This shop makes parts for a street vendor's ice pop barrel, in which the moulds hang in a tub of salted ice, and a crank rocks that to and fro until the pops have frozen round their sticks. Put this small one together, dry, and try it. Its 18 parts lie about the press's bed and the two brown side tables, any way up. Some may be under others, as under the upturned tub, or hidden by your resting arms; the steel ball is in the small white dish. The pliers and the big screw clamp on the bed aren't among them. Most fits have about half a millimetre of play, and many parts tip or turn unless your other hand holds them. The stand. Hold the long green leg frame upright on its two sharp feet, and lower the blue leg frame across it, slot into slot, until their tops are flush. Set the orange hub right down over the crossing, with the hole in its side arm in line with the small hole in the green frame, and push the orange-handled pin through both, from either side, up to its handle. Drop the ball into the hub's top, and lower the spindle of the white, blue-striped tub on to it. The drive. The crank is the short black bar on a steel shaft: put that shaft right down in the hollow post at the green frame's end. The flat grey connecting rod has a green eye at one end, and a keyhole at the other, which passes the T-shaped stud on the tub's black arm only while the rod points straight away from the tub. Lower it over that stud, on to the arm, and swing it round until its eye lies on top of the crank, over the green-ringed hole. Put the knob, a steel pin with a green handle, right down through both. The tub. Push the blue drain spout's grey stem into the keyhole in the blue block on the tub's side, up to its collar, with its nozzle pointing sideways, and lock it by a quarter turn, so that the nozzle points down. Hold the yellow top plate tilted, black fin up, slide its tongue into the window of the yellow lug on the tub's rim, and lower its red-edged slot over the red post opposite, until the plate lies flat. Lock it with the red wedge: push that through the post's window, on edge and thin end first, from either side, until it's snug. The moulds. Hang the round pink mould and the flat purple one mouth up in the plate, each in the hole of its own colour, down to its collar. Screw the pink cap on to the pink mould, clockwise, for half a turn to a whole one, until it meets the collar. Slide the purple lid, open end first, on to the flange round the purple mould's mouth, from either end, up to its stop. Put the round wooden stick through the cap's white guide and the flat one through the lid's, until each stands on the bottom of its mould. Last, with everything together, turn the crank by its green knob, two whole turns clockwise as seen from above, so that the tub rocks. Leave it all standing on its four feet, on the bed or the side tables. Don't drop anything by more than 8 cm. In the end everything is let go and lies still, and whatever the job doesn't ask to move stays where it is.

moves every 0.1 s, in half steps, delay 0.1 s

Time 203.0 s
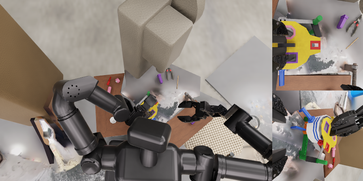C571 R562780308419557511514501599055e643697234 L517777309532589533570502428008e433661302

hold
L499500497499502497493
L497500496497504496493
L493504492
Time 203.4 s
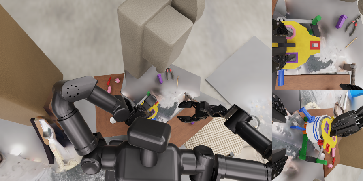C571 R562780308419557511514500599055e643697234 L517776309533589532569501428008e433662302

L494502494
L494502494
L495502497
L495502497
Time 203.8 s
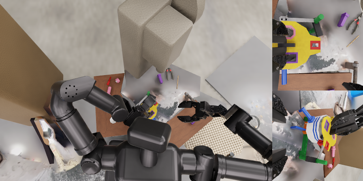C571 R562780308419557511513500599055e643697234 L516777308534589531568500427008e431662302

L494500494
L494500494e486512504
L495500497e485514503
L497502494
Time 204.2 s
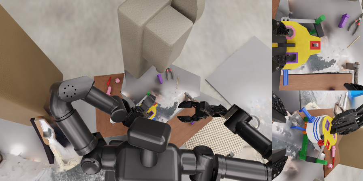C571 R562780308419557511513500599055e643697234 L515777308533589531569500427008e430663302

L497502494
L497502494
hold
hold
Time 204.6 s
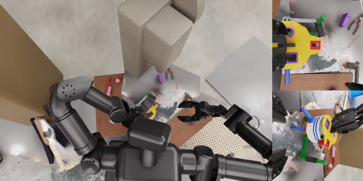C571 R562780308419557511514500599055e643697234 L514777307534589531569500427008e429664302

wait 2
L500500500499500502493
L500502500498500504493
L502502501494500506493
L504502502493500508493
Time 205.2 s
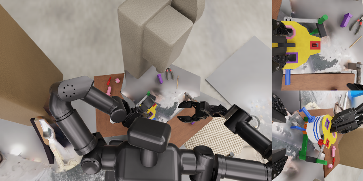C571 R562780308419557511514500599055e643697234 L514778307532590530569500427008e429664302

L505502503494500506493
L504502502494502506493
L502504501493500508493
L504502502493500508493
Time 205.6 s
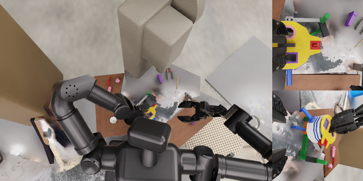C571 R562780308419557511513500599055e643697234 L514779307527593526569500427008e432662303

L504502502492500507493
L504502502492500507493
L504504502493500508493
L504504500493500508493e513510509
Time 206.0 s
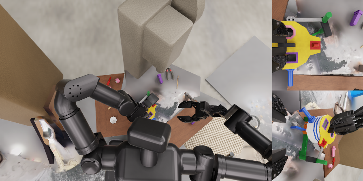C571 R562780308419557511513500599055e643697234 L514780307522595521569500427008e436661303

Le504512509
hold
hold
hold
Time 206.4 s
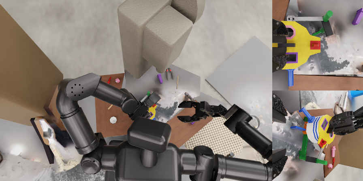C571 R562780308419557511513500599055e643697234 L514780307520596519569500427008e437663304

hold
hold
hold
hold
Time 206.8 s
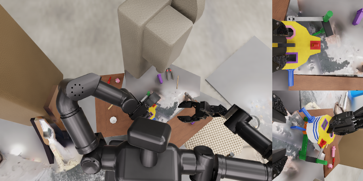C571 R562780308419557511513500599055e643697234 L514780307520596519569500427008e437663304

L500500500500500500517
L500500500500500500517
L500500500500500500515
L500500500500500500507
hold
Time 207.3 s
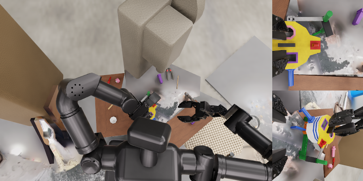C571 R562780308419557511513500599055e643697234 L514780307520596519569500427023e437662304

hold
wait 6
L492466493
L484432487
L473440503505526503500
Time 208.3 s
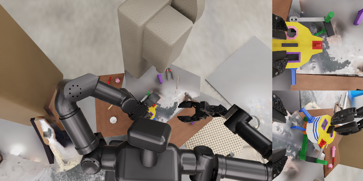C571 R562780308419557511513500599055e643697234 L513776306519596518569500428024e435661302

L463468518509550509500
L452488533508560514506
L448496537508564514506
L440500542510564515507e462524502
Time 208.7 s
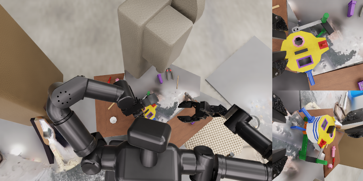C571 R562780308419557511513500599055e643697234 L505771309518597515538507408026e429657297

L438504541508564514505
L438508541508566514506
L438512539508564514500
L461508522504538509500
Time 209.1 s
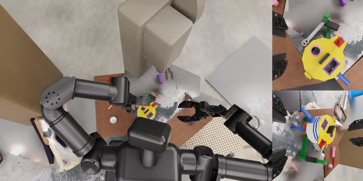C571 R562780308419557511513500599055e643697234 L491772318515598513490515402033e420663297

L462512520503534506500
L466512516503530506500
L454518521504536509500
L466512516502530508500
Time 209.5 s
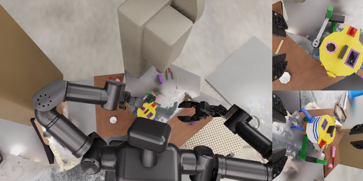C571 R562780308419557511513500599055e643697234 L484774323513598513465517408034e412668294

L446522523503540511506
L434530532506558515506
L414548540506566517507
L412554540506564517500
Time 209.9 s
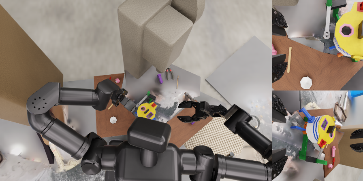C571 R562780308419557511513500599055e643697234 L475778329510599513433517427039e405669289

L417562539506564517500
L421568536506564519500
L426578535506564519500
L430586532506564517500e518524537
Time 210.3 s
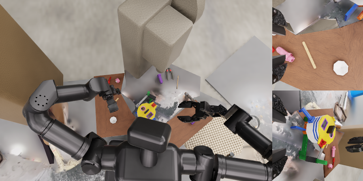C571 R562780308419557511513500599055e643697234 L460790338506599516406511468042e403672289

L435600526506564519500e525536546
L440608522506566519500
L467568507500538512500
L482526495497510505500
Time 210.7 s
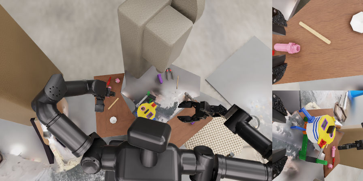C571 R562780308419557511513500599055e643697234 L449808344503598520401500512042e408677297

L497504496
L498500499
hold
L499518502
L499532506
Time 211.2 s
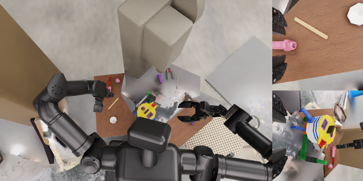C571 R562780308419557511513500599055e643697234 L448810344502598519401499514042e409678298

L500536504
L501522503
L501518503
L503516504
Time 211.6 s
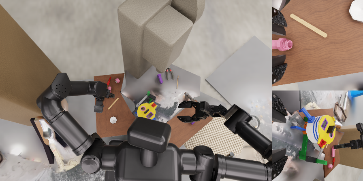C571 R562780308419557511513500599055e643697234 L448815345502598519401499514042e411682301

L503516504
L503514504
L503514504
L501514503
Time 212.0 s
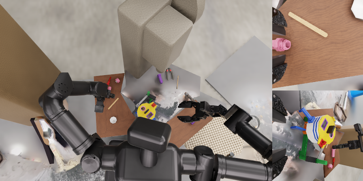C571 R562780308419557511513500599055e643697234 L448819345502598519401499514042e412684302

L501512503
L501508503
L502504501
L502500501
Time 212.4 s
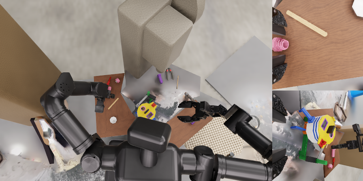C571 R562780308419557511513500599055e643697234 L448821346502598519401499514042e412685303

L502500501500500500460
L502500501500500500460
L502500501500500500467
L502500501500500500478
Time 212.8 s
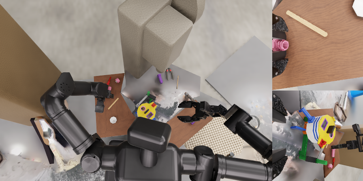C571 R562780308419557511513500599055e643697234 L448821346502598519401499514024e412685303

L502498501500500500478
L500500500500500500478
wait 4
L503466499
L508434498
L537410495504492500490
L562408491505484503490
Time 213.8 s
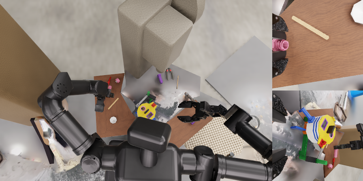C571 R562780308419557511513500599055e643697234 L450813345501598519401499513024e412680301

L584406484504482500490
L587406484505484498490
L588410480504484497490
L589412478503482495490
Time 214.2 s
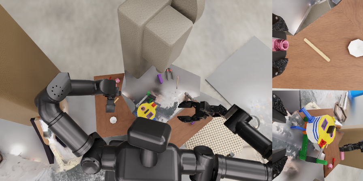C571 R562780308419557511513500599055e643697234 L465795341498598521400498499024e413672298

L593416476501482494490
L593420471498482492490
L598426467492482486490
L597430464487480482490
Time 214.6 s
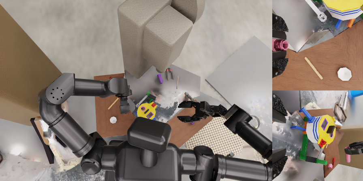C571 R562780308419557511513500599055e643697234 L483779336500598519401503485024e418666298

L597436460476478478490
L598440458465478472490
L584454459455480466490
L570464461447482464490
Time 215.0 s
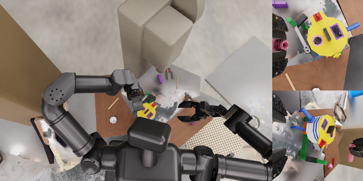C571 R562780308419557511513500599055e643697234 L502766327515599499406514468024e420666299

L548478467443482466490
L537484470443484466490
L522492473440484467490
L513494475438486471490
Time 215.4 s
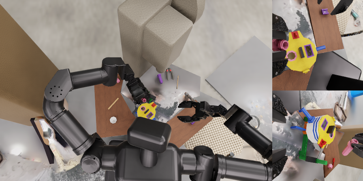C571 R562780308419557511513501599055e643697234 L512761319540584465416520450024e416678303

L503498479438488473490
L499498481439488474490
L491502484439488474490
L486502483438488475490
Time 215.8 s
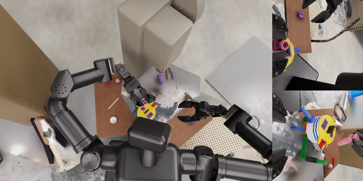C571 R562780308419557511513501599055e643697234 L513759315558553438423511437024e414694306

L487522491455492482490
L489536494472494489490
L496526495487498495490
L499510497
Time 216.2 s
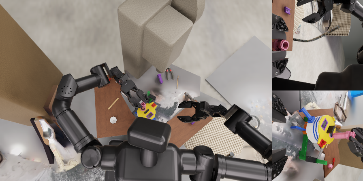C571 R562780308419557511513501599055e643697234 L511762313566527431428501431024e414707307

hold
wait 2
L501500498
L504500497496500498490
L504502497
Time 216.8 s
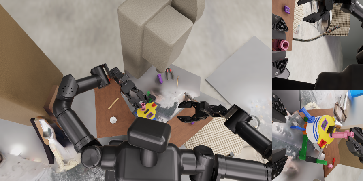C571 R562780308419557511513501599055e643697234 L511763313567526430428500431024e414709307

L502504496
L501504498
L501504498
L500506500
L500508500
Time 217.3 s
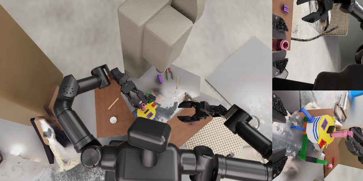C571 R562780308419557511513501599055e643697234 L511763312567525430427500431024e414710307

L500508500
L500508500
L500512500
L500514500
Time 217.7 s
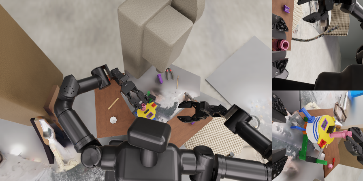C571 R562780308419557511513501599055e643697234 L511764313567525430427500431024e415710308

L501516498
L501516498
L500514500
L498514499
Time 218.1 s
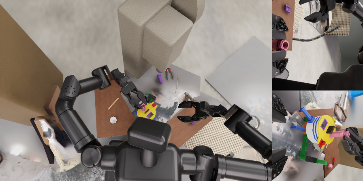C571 R562780308419557511513501599055e643697234 L511767312567525430427500431024e416712308

L498516499
L498514499
L500514500
L500514500
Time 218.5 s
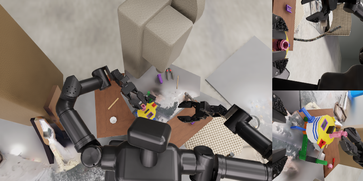C571 R562780308419557511513501599055e643697234 L511769313567525430427500431024e416713308

L499512497
L499514497
L500516500
L500514500
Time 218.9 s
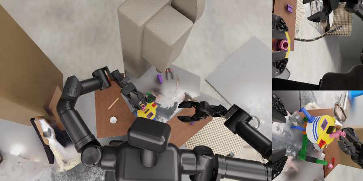C571 R562780308419557511513501599055e643697234 L511771313567525430427500431024e417714308

L498514499
L498516499
L499514497
L499514497
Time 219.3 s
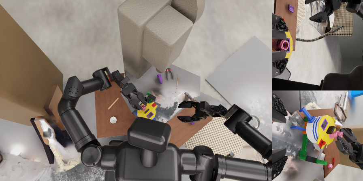C571 R562780308419557511513501599055e643697234 L511773313567525430428500431024e418716308

L498514499
L498514499
L498514499
L499516497
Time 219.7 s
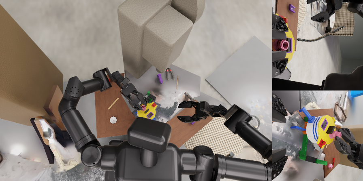C571 R562780308419557511513501599055e643697234 L511775313567525430428500431024e418717309

L499514497
L498512499
L498512499
L499508497
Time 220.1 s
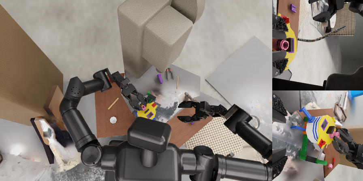C571 R562780308419557511513501599055e643697234 L511777313567525430428500431024e419718309

L499506497
L498504499
L498504499
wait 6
L500500500497500501517
L500500500497500501517
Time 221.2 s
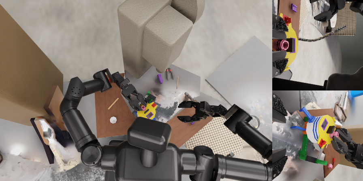C571 R562780308419557511513501599055e643697234 L511778313567525430427500431024e419719309

L500500500500500500515
L500500500500500500507
hold
hold
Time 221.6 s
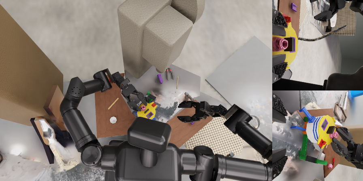C571 R562780308419557511513501599055e643697234 L511778312566525429427499431039e419719309

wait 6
L479492522
L456484547
L441498561521506503500
L436518558542514507500
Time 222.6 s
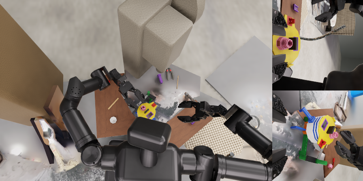C571 R562780308419557511513501599055e643697234 L505777318565526429426500432039e419718309

L435530556554522509500
L436536554558524511500
L437538552560524512500
L436536554560524510500
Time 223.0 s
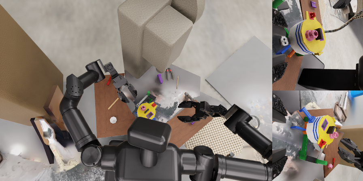C571 R562780308419557511513501599055e643697234 L492784328552556435416517448039e420715310

L433536555560526510500
L433536555560524512500
L435534556560524512500
L436532554559526509500
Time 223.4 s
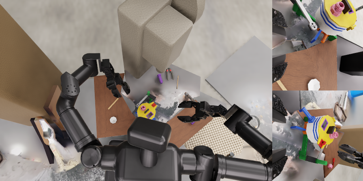C571 R562780308419557511513501599055e643697234 L478793339536583458407526473039e417709309

L437530552559526509500
L437530552560524510500
L440530551560526510500
L441530550559526509500
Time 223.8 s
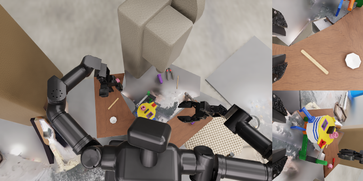C571 R562780308419557511513501599055e643697234 L464801350523597492403524502039e406705301

L441530550559526509500
L440534547558524511500
L441536545558524511500
L441538541558526511500
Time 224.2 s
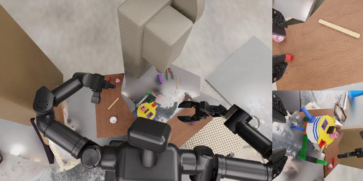C571 R562780308419557511513501599055e643697234 L451808362518593531404509527039e394708289

L462528516531516506500
L489514492506504501500
L504496500
L501496503
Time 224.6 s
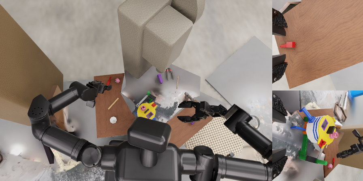C571 R562780308419557511513501599055e643697234 L445812365518587547407500536039e389711282

hold
hold
L505512512
L506526517499500502500
L507532516
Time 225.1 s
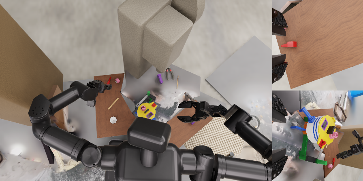C571 R562780308419557511513501599055e643697234 L445813367517586547407499536039e390711283

L503522506
L503518504
L504518505
L504518505
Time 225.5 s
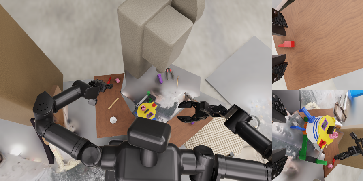C571 R562780308419557511513501599055e643697234 L446817369517587547407499536039e393712286

L503516504497498501500
L503516504
L503516504
L501516503
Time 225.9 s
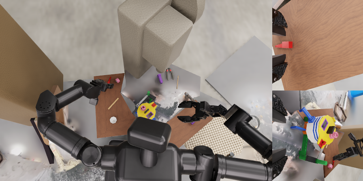C571 R562780308419557511513501599055e643697234 L447820371516587547406499535039e394713288

L502510501
L501506498
L501504498
L501504498500500500461
